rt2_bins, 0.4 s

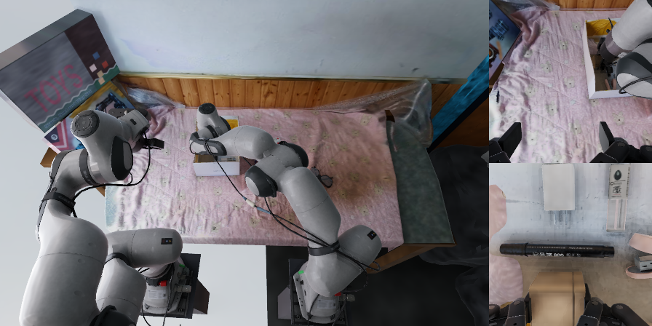R 619 215 35, 12 11 -99, -99 -9 -14, 52. L 351 356 398, 47 -3 -88, 0 -100 4, 89. Camera -194 -16 1157, 55 2 -84, 5 -100 1

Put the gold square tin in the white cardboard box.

0 128 128 128 128 127 128 0 128 128 128 128 128 128 0
